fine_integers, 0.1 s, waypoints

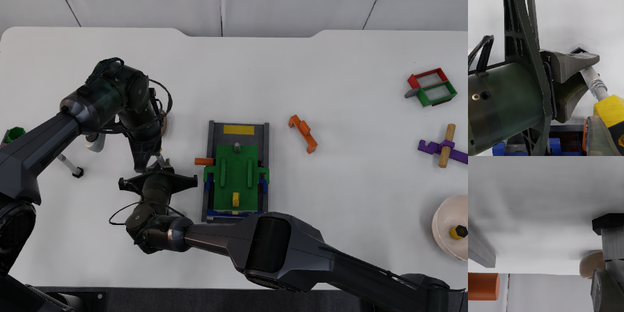R 314 160 45, 80 2 -60, -3 100 -1, 13. L 315 159 162, 1 -2 -100, 100 -3 1, 25. Camera -1 1 858, 38 0 -92, -1 -100 0
31427,15958,4457,-376,22174,45,1345,31494,15878,16228,22382,21760,-127,2497

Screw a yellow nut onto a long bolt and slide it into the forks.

31396,15955,4541,-366,22174,33,0,31571,15990,15695,22262,22016,-304,80
